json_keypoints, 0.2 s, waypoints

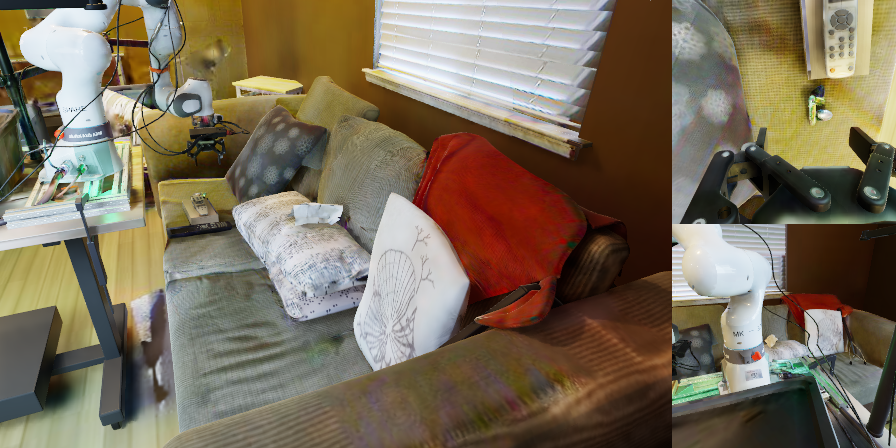R 344 351 -223, -3 5 -100, -100 5 3, 88. Camera 194 -1394 424, 33 81 -48, 92 -38 0
{"arm": {"points": [346.8, 345.5, -102.8, 397.4, 348.5, -224.2, 289.9, 353.5, -221.2]}}

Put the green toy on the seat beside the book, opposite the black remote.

{"arm": {"points": [340.8, 328.7, -68.0, 386.5, 331.6, -191.4, 278.6, 334.0, -183.8]}}
